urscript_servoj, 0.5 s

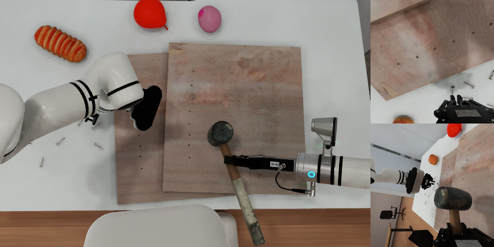R joints 8 79 45 64 -33 61 -56, 231 -139 121, 15 88 -44, 17 -47 -87, 24. L joints -73 -109 161 45 -69 -71 46, 375 190 33, 13 35 -93, -94 35 0, 9. Camera 144 -11 881, 22 -3 -98, -2 -100 3
servoj([0.1379, 1.3865, 0.7891, 1.1189, -0.5735, 1.0625, -0.9741]) # right
rq_move(158) # right
servoj([-1.2793, -1.8970, 2.8142, 0.7872, -1.2023, -1.2469, 0.8062]) # left
rq_move(217) # left

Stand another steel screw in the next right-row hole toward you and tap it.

rq_move(255) # right
servoj([-1.2760, -1.9130, 2.8025, 0.7540, -1.1941, -1.2422, 0.8144]) # left
